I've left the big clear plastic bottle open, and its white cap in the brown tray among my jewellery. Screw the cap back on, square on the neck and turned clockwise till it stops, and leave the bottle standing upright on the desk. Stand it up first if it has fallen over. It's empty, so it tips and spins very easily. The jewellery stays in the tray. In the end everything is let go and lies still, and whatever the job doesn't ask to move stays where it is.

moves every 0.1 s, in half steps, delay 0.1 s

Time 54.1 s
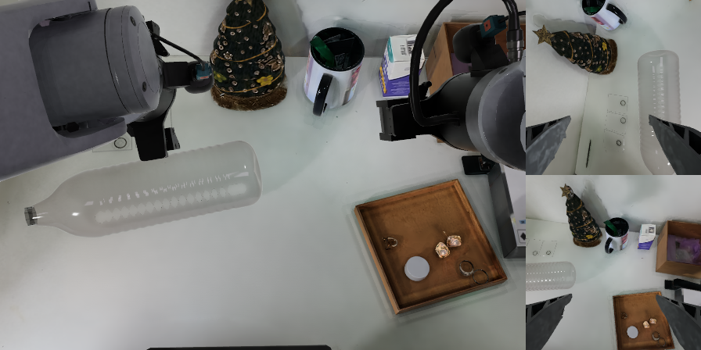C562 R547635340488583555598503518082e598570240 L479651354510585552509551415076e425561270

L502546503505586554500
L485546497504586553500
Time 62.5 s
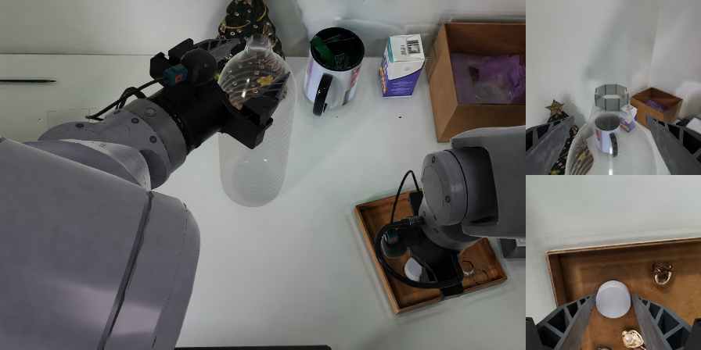C562 R562709325500600500481500598033e592581292 L507641361561524576578500438066e481561270

R501502497500500500489 L502500499500500500492e492496502
R501500497500500500489 L500500500500500500492
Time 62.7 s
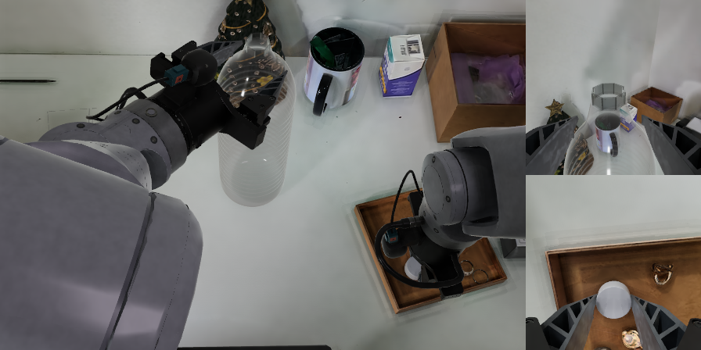C562 R562710325500600500481500598031e593581292 L507641361561524576578500438062e481561270

R499500498498500501489 L500500500500500500492
hold
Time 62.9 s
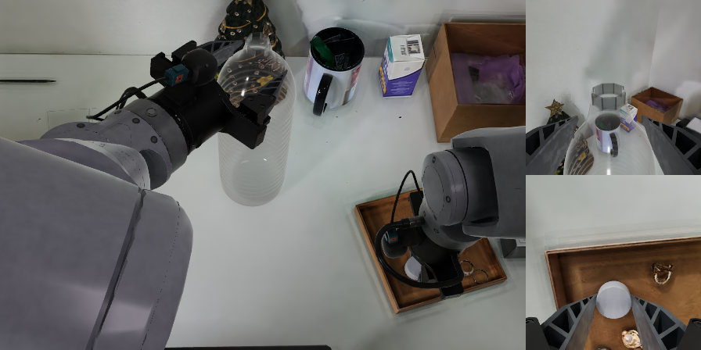C562 R562710325500600500481500598031e593581292 L507641361561524576578500438062e480560270

hold
hold
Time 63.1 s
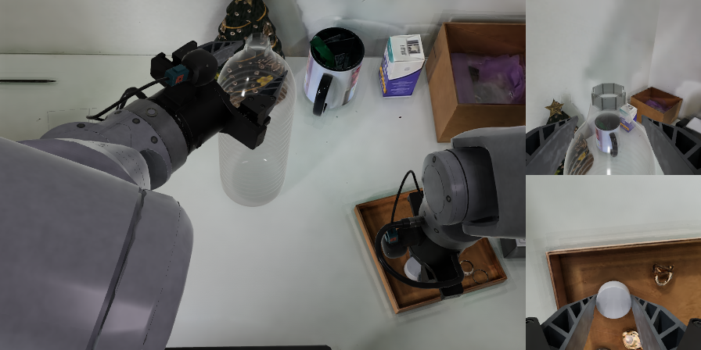C562 R562710324500600500481500598031e593581292 L507641361561524576578500438062e480560270

hold
hold
hold
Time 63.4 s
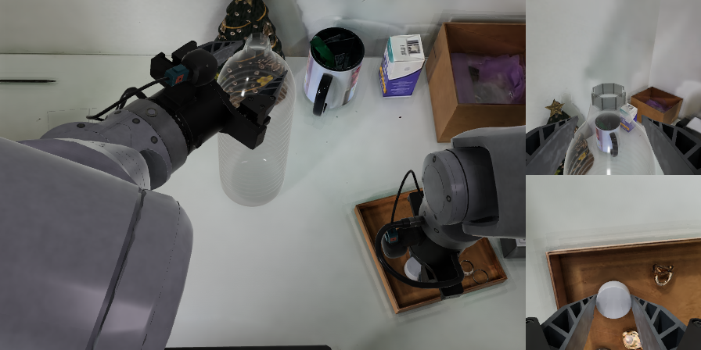C562 R562710325500600500481500598031e593581292 L507641361561524576578500438062e480560270

R500486500 L500500500500500500507
R500472500
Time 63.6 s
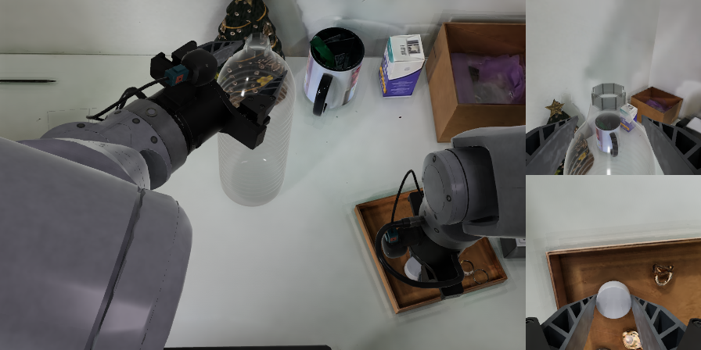C562 R562709324500600499481501598031e593581291 L507641361561524576578500438062e480560270

R495436503502494499490
R490410506502490499490
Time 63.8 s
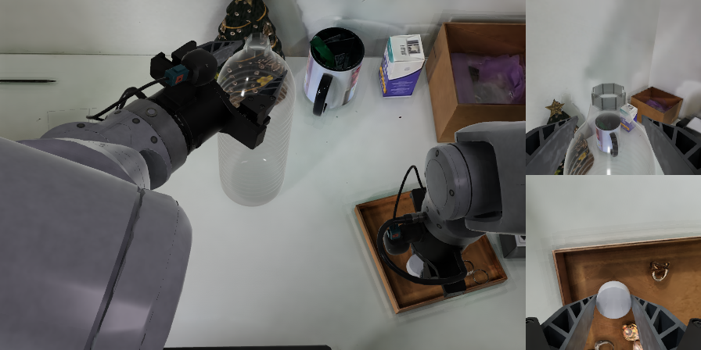C562 R562706324500600499480501598031e592579289 L507641361561524576578500438062e480560270

R472390523506474499490 L502502499
R459384533508462498490
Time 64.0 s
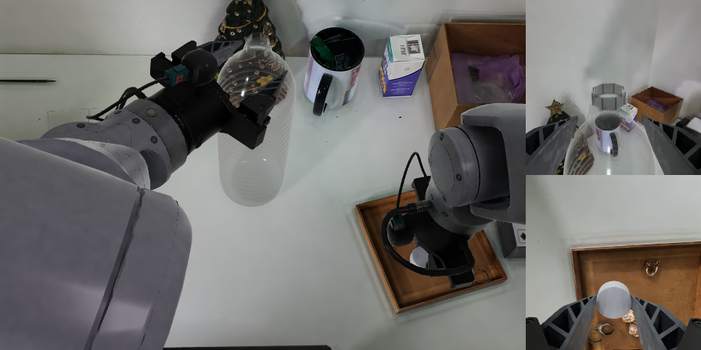C562 R561696324500600498475502597031e591574284 L507641361561524576578500438062e480560270

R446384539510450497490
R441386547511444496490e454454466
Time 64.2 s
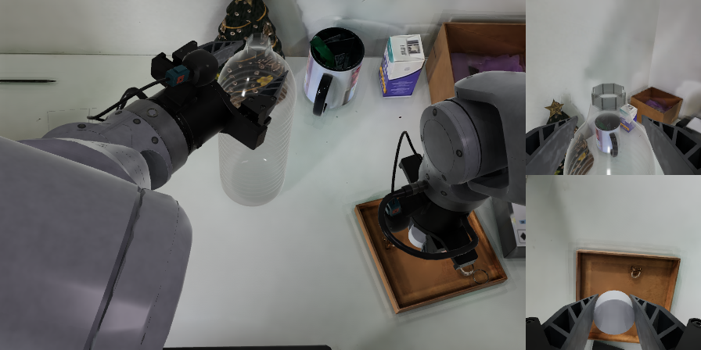C562 R556685327500600500460500592026e588569280 L507641361561524576578500437062e480560270

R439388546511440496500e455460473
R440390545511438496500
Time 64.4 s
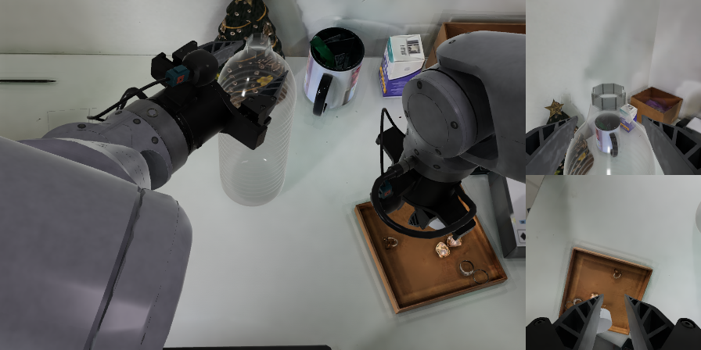C562 R550674331501600503442498581020e584565277 L507641361561524576578500437062e480560270

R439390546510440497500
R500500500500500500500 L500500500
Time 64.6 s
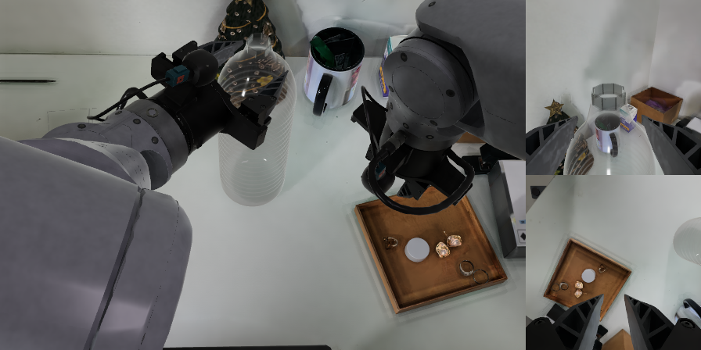C562 R544663335501600506425497566020e581562275 L507641361561524576578500438062e480560270

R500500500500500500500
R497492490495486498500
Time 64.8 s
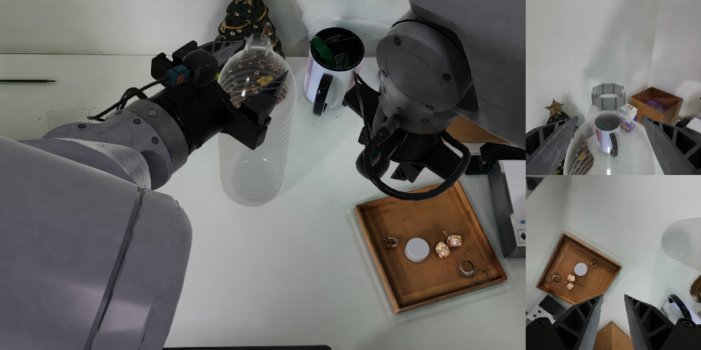C562 R543662336501600506425496566020e580562275 L507641361561524576578500438062e480560270

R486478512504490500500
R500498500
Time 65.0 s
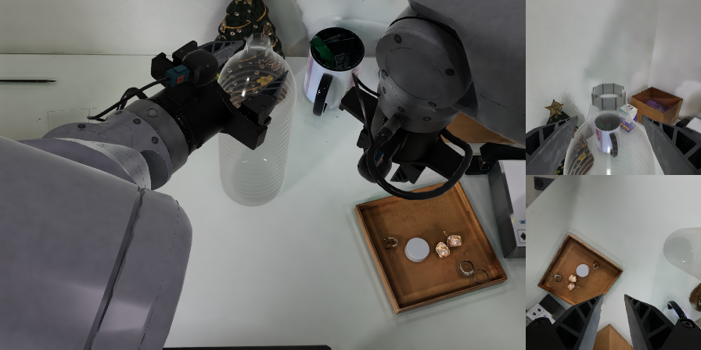C562 R542661336501600506422497562020e580562275 L507641361561524576578500438062e480560270

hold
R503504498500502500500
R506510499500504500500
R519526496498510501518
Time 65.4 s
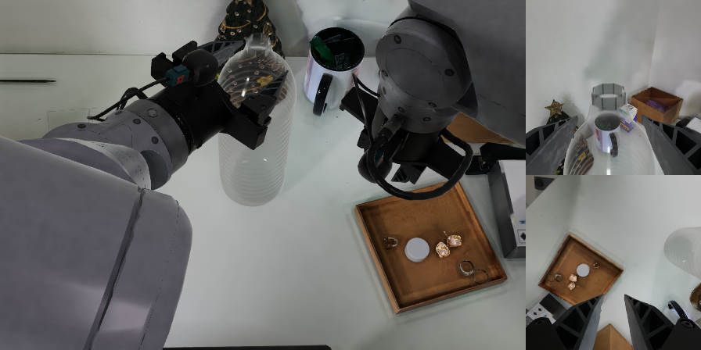C562 R543661336501600506422497563020e581562275 L507641361561524576578500438062e480560270

R527538494498516501518
R545566486497528502518
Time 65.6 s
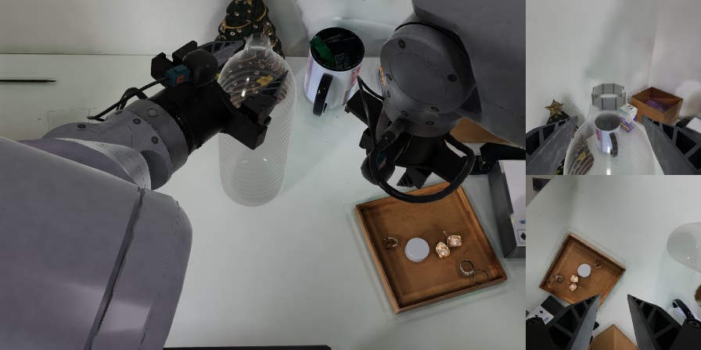C562 R545664336501600506425497566031e581563275 L507641361561524576578500438062e480560270

R559588483495536503509
R568600478490538503505
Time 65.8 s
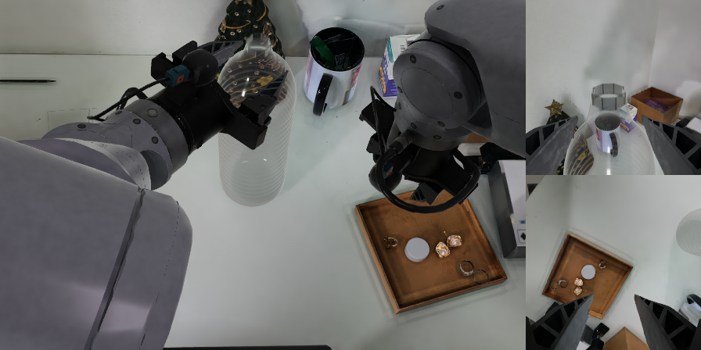C562 R550670335501600506433497574042e583564277 L507641361561524576578500438062e480560270

R568602478492538502500
R554596481494532501500
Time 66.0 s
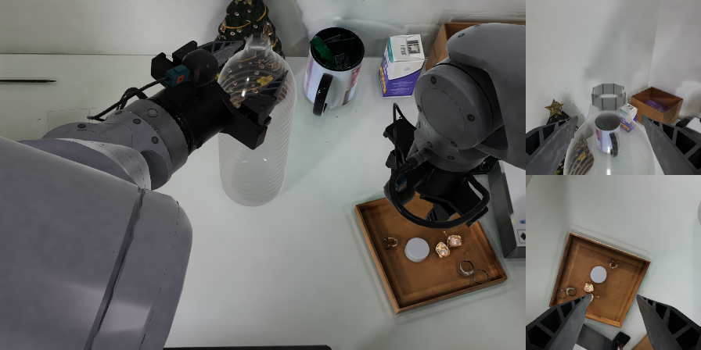C562 R557680334501600503443498582044e586567279 L507641361561524576578500438062e480560270

R540590482494524501500e506530540
R521564488496512500500e496520534
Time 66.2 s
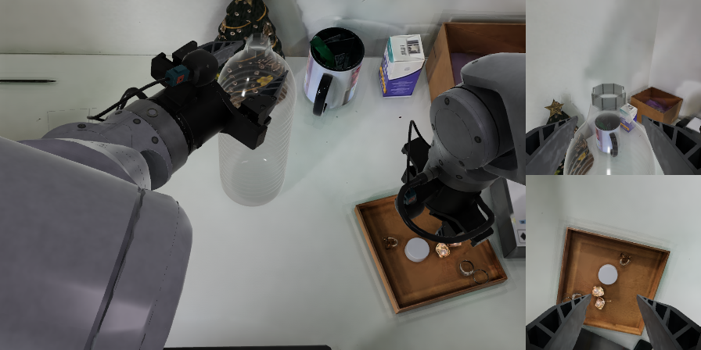C562 R561689333500600502452499588044e588571283 L507641361561524576578500438062e480560270

R510542494
R502520499
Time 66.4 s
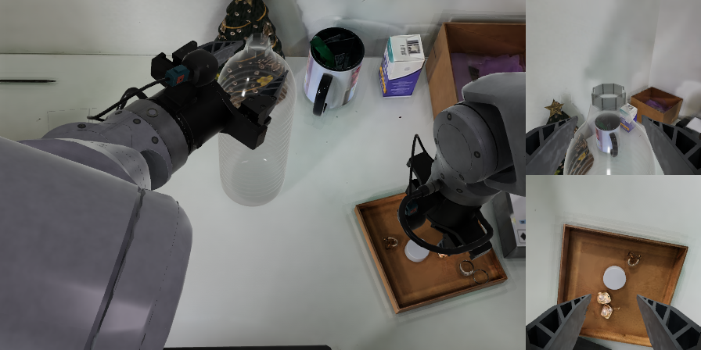C562 R563695331500600500456500590044e588573286 L507641361561524576578500438062e480560270

R500508500
hold
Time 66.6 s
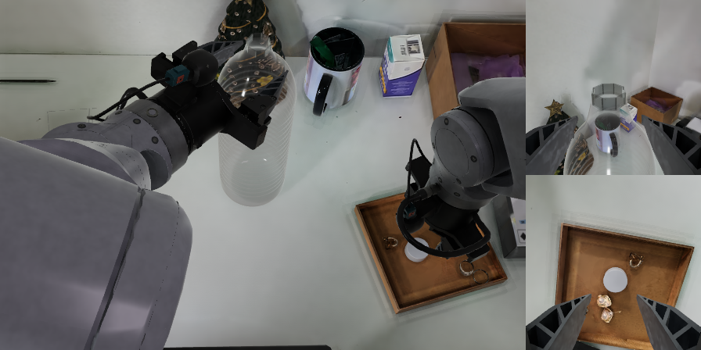C562 R563697331501600500456501590044e587573287 L507641361561524576578500438062e480560270

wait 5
R500510500500504500500
R500522500500508500500
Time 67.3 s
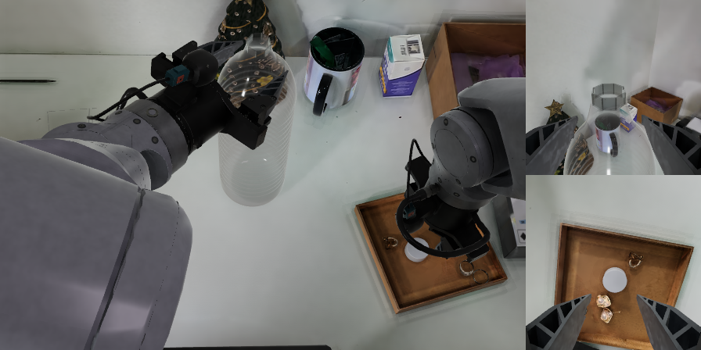C562 R563697331501600500456500590044e587574288 L507641361561524576578500438062e480560270

R499544498498512501500
R499562498498514501500
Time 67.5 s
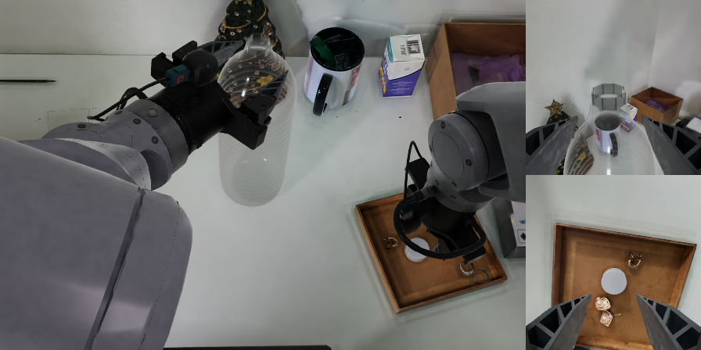C562 R563700332501600501459500591044e587575290 L507641361561524576578500438062e480560270

R500554496498508501500
R499540494
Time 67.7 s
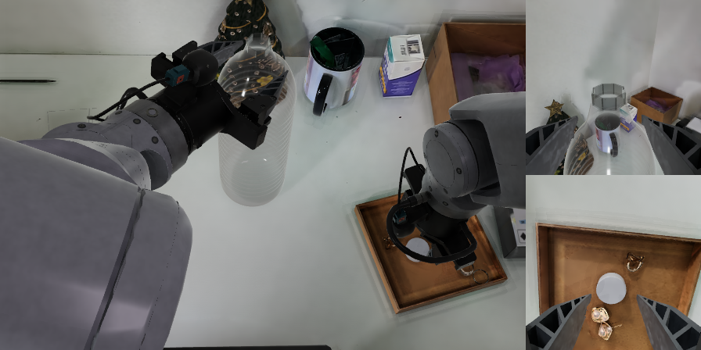C562 R563706332501600500463500593044e588578293 L507641361561524576578500438062e480560270

R499518498500500500474
R499506498500500500474
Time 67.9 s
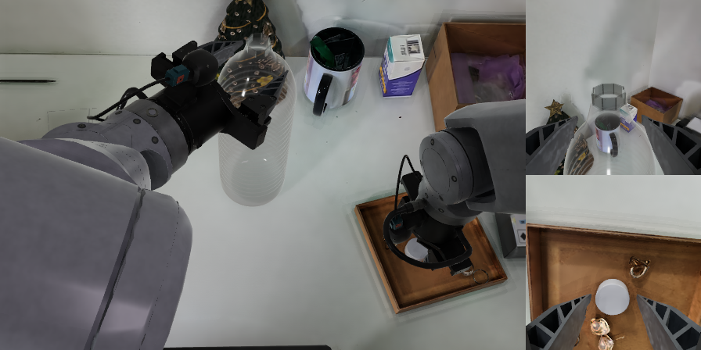C562 R563709332501600500463500593040e588580295 L507641361561524576578500438062e480560270

R500500500500500500485
R500500500500500500489
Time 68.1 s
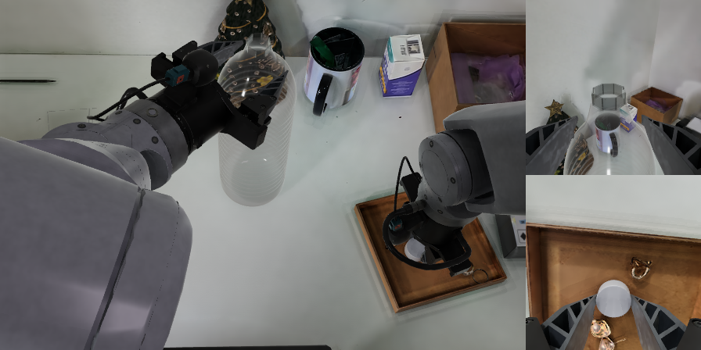C562 R563709332501600500463500593031e588581295 L507641361561524576578500438062e480560270

R500500500498500501489
R500500500498500501489
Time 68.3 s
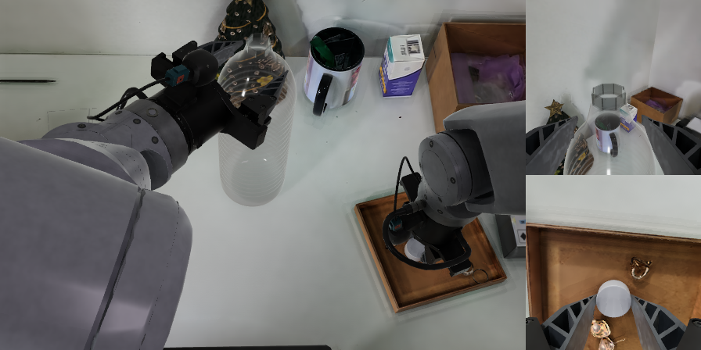C562 R563709332501600500463500593031e588581295 L507641361561524576578500438062e480560270

hold
hold
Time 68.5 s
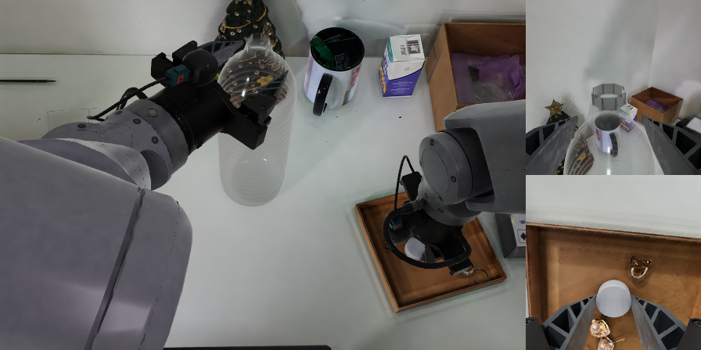C562 R563709332500600500463500593031e588581295 L507641361561524576578500438062e480560270

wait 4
R500486500
R500472500
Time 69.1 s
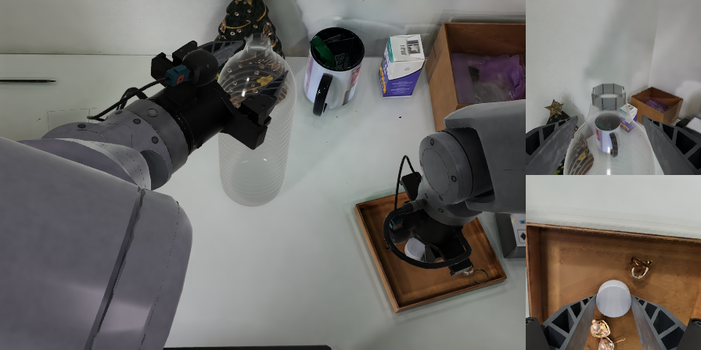C562 R563709332500600499463501593031e588580295 L507641361561524576578500438062e480560270

R495438503502496499490
R490412503502494499490
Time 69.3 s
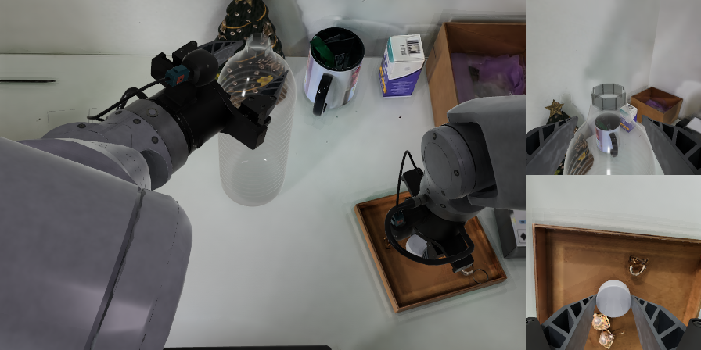C562 R563705331500600499463501593031e588578293 L507641361561524576578500438062e480560270

R472392516506480499490 L500502500
R458384524509466500490
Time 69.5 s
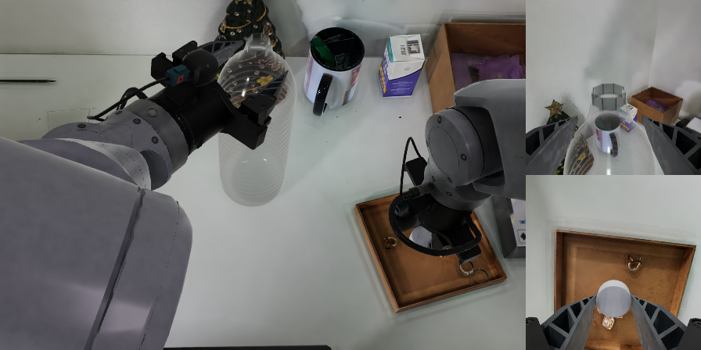C562 R562696332500600499459501591031e587574288 L507641361561524576578500438062e480560270

R446384530510454497490
R441386533510450497490e457454460
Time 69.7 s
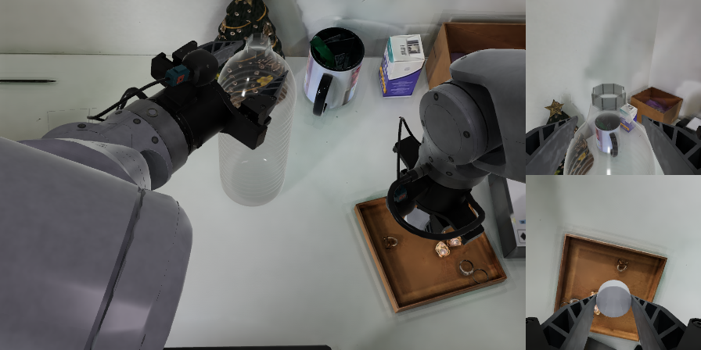C562 R557685333500600501447499585031e585569283 L507641361561524576578500438062e480560270

R437388535510448497490e458460466
R440388536511448496490
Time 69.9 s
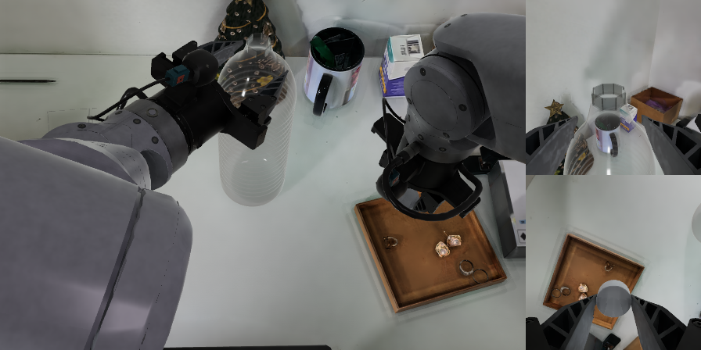C562 R550674336500600503432498573031e581565279 L507641361561524576578500438062e480560270

R439390534511446496490
R438390533510446497490
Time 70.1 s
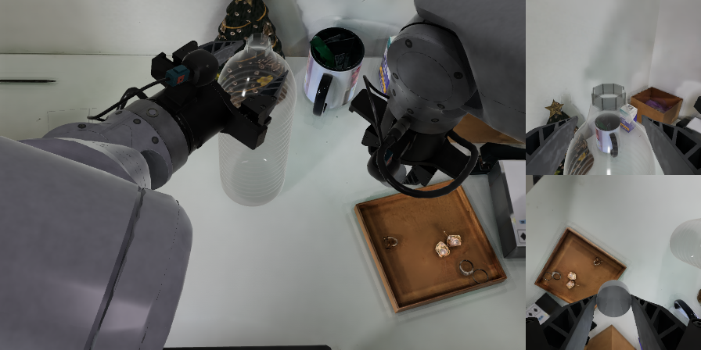C562 R544663339500600506419497559031e578562277 L507641361561524576578500438062e480560270

R436390534510448497490
R436390536511448499490
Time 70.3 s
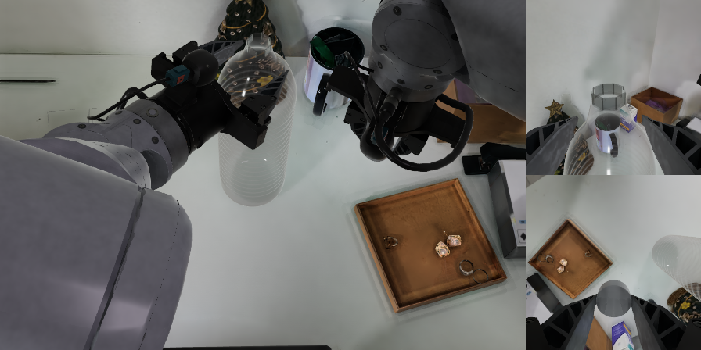C562 R538652342500600509409496541031e576560275 L507641361561524576578500438062e480560270

R435394535508450498490
R434396533508452498490e465492511
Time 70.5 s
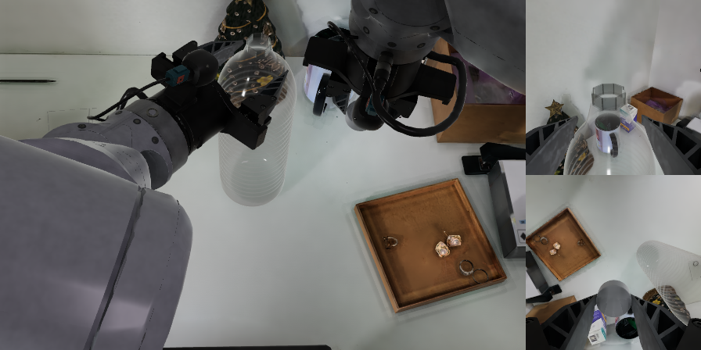C562 R531641345498599511403496523031e574559275 L507641361561524576578500438062e480560270

R425418538503460498490
R418436542499470498490
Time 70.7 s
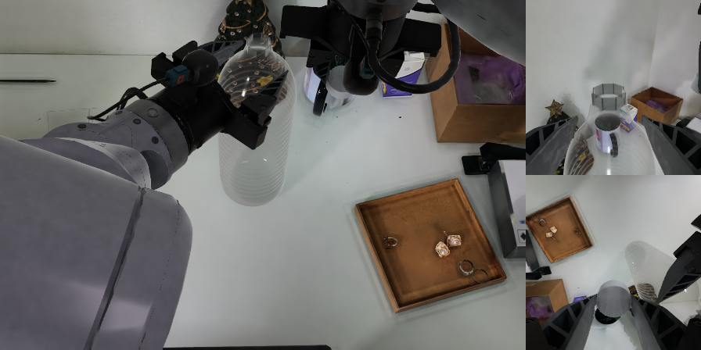C562 R525631348497599513400496507031e570559277 L507641361561524576578500438062e480560270

R417470544493482495490
R418490546490490494490
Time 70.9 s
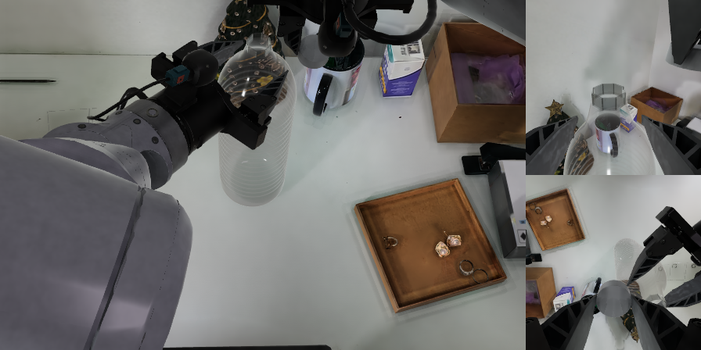C562 R517625352496599511400496498031e562560282 L507641361561524576578500438062e480560270

R437506535491494496490e435530560
R456510525494498497490e460528543
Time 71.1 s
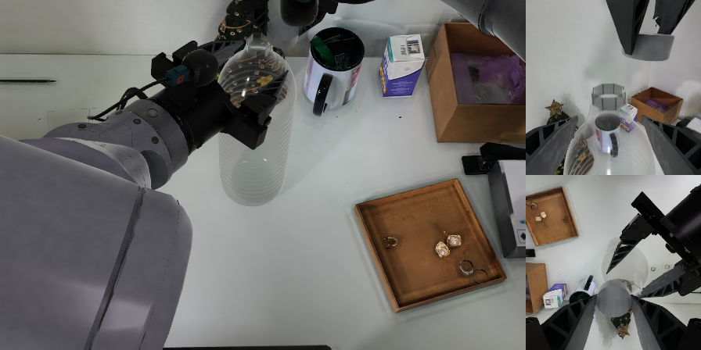C562 R509624356498600507400498495031e554562288 L507641361561524576578500438062e480560270

R478506510
R490504503
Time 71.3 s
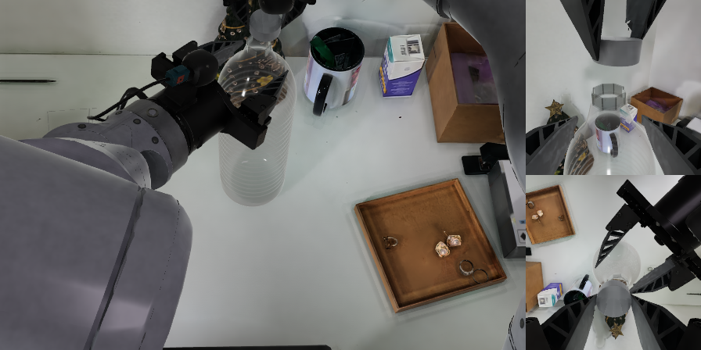C562 R506624358498600505400499494031e551564292 L507641361561524576578500438062e480560270

hold
hold
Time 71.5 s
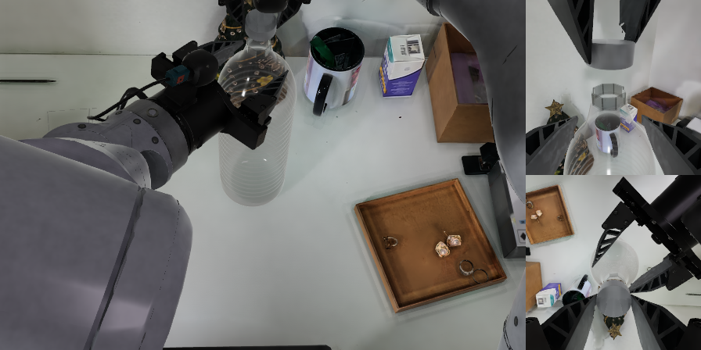C562 R505625359498600505400499494031e550565292 L507641361561524576578500438062e480560270

hold
R498506501
R497512499497500499490
R499524498494500497490
